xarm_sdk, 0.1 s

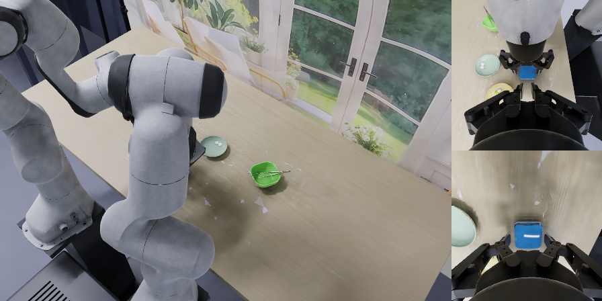R 321 60 21, 0 13 -99, -100 0 0, 78. L 319 136 106, 1 -50 -87, -100 -1 0, 20. Camera -221 -588 1122, 50 40 -77, 62 -78 0
right.set_servo_cartesian([321.3, 60.2, 20.7, 179.8, 7.2, -89.8])
right.set_gripper_position(780)
left.set_servo_cartesian([318.9, 136.1, 105.7, -179.8, -29.9, -89.4])
left.set_gripper_position(197)

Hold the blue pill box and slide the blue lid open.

right.set_servo_cartesian([319.7, 43.6, 19.6, 180.1, 18.8, -89.6])
right.set_gripper_position(782)
left.set_servo_cartesian([319.4, 107.3, 96.1, -179.8, -29.8, -89.7])
left.set_gripper_position(199)
